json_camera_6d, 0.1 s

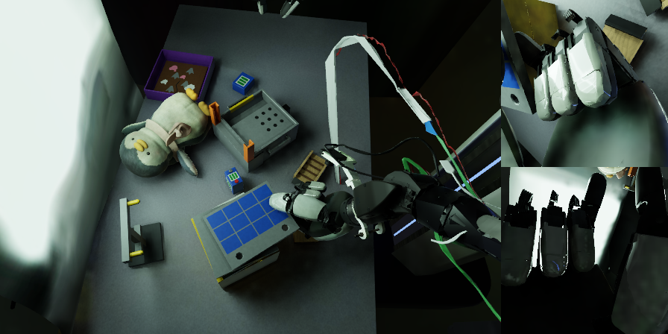R 55 -373 764, -9 97 21, 96 3 27, 35, tips 41 102 69, 45 43 74, 24 75 5, 38 73 -10, 51 70 -25. L 44 68 604, -98 18 1, 8 41 91, 9, tips 35 -86 72, 37 -51 74, 22 -73 12, 37 -72 -1, 51 -71 -14. Camera 678, 0 -46 -89
{"right": {"position": [0.055, -0.373, 0.764], "rotation": [-0.260, -0.224, 0.939, 0.961, 0.035, 0.275], "gripper": 0.035, "thumb": [0.041, 0.102, 0.069], "index": [0.045, 0.043, 0.074], "middle": [0.024, 0.075, 0.005], "ring": [0.038, 0.073, -0.010], "little": [0.051, 0.070, -0.025]}, "left": {"position": [0.044, 0.068, 0.604], "rotation": [-0.157, -0.896, 0.415, 0.083, 0.407, 0.910], "gripper": 0.009, "thumb": [0.035, -0.086, 0.072], "index": [0.037, -0.051, 0.074], "middle": [0.022, -0.073, 0.012], "ring": [0.037, -0.072, -0.001], "little": [0.051, -0.071, -0.014]}}

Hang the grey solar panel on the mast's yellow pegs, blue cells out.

{"right": {"position": [0.055, -0.373, 0.764], "rotation": [-0.258, -0.224, 0.940, 0.962, 0.035, 0.273], "gripper": 0.041, "thumb": [0.041, 0.102, 0.069], "index": [0.045, 0.043, 0.074], "middle": [0.024, 0.075, 0.005], "ring": [0.038, 0.073, -0.010], "little": [0.051, 0.070, -0.025]}, "left": {"position": [0.042, 0.071, 0.602], "rotation": [-0.157, -0.895, 0.418, 0.085, 0.410, 0.908], "gripper": 0.000, "thumb": [0.035, -0.086, 0.072], "index": [0.037, -0.051, 0.074], "middle": [0.022, -0.073, 0.012], "ring": [0.037, -0.072, -0.001], "little": [0.051, -0.071, -0.014]}}
